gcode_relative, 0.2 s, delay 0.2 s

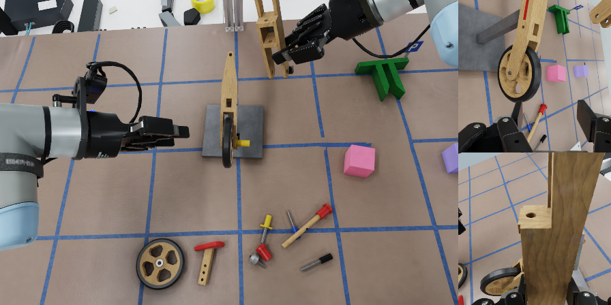R 592 -98 343, 8 75 -66, 93 -29 -23, 39. L 444 106 292, 25 -76 -60, -12 -64 76, 58. Camera 179 -17 801, 41 4 -91, -2 -100 -6

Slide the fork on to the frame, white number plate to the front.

T1 G91 G1 X30.4 Y9.4 Z-15.2 A1.0 B-6.7 C1.8 S0.0
T2 G91 G1 X0.0 Y0.0 Z0.0 A0.0 B0.0 C0.0 S58.3
